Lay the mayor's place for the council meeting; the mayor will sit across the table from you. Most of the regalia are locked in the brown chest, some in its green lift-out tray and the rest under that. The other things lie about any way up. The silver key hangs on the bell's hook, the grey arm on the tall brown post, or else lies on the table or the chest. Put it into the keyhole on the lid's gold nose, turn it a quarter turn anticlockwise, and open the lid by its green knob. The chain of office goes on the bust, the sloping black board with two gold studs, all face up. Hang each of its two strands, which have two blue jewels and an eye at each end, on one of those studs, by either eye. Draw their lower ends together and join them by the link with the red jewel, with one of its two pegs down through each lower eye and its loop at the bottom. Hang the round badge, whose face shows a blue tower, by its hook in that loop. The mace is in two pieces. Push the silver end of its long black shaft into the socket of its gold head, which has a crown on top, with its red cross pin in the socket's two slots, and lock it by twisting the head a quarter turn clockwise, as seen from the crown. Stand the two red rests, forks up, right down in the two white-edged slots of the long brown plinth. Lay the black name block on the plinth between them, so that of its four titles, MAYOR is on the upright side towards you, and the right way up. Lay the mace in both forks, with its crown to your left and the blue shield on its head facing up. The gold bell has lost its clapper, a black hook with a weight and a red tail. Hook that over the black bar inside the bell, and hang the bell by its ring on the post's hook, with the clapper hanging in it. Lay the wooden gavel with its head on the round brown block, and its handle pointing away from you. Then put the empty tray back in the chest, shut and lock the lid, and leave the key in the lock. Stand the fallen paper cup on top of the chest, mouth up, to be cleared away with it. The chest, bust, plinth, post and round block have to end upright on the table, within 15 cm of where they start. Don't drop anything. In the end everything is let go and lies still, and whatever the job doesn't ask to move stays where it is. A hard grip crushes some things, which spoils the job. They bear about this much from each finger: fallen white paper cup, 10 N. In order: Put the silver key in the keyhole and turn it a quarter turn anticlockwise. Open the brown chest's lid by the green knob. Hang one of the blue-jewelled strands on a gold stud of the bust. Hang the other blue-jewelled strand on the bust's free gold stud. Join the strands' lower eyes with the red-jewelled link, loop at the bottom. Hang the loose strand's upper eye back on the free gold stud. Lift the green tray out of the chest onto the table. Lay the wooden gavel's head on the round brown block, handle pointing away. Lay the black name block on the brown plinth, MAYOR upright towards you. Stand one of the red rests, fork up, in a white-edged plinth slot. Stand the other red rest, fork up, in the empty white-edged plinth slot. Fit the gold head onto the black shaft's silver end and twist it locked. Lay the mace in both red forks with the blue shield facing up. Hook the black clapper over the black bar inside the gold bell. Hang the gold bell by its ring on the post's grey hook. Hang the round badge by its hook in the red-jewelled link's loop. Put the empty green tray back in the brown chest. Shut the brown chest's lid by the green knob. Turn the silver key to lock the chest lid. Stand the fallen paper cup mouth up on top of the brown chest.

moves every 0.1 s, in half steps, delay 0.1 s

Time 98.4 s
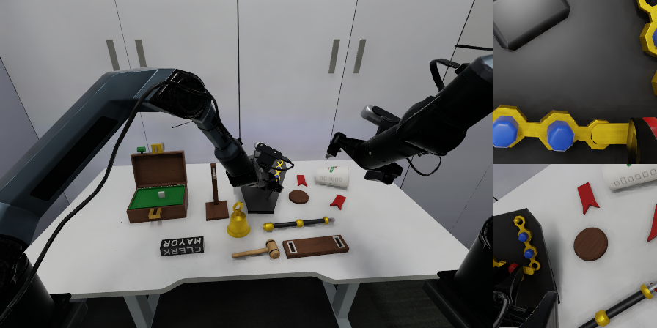C529 R561567372491567574588540474100 L517602410531557576583524449015

L502496500
L502496500
L502496502
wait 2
L500500498502496496490
L496502496501492490490
L486504493499480478490
L479510491498470468490
L473512490498464460490
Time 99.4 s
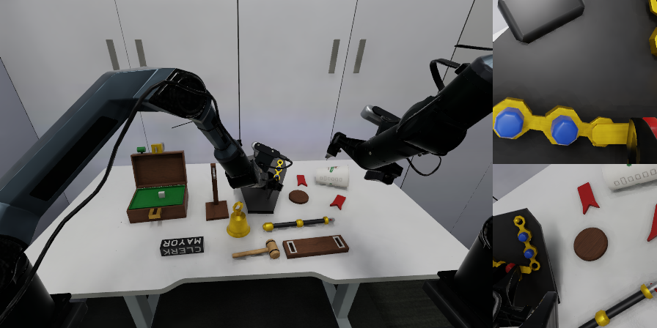C529 R561567372491567574588540474100 L516601410529555579588517455015

L469516490499462458490
L467522488499460458490
L465526488497460458490
L473524490496472472490
L480522493497484486490
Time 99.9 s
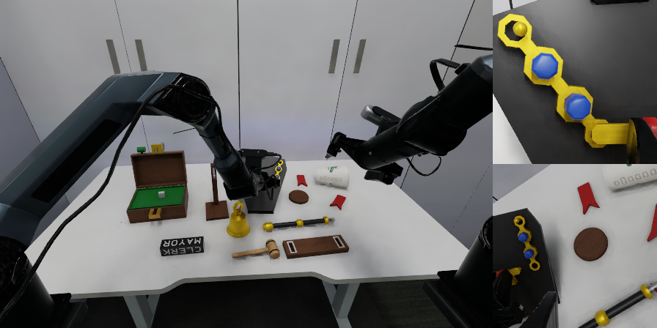C529 R561567372491567574588540474100 L511601409523546586597490479015

L487514491498494498490
L491506489
L493502490
L495492490
L496486496
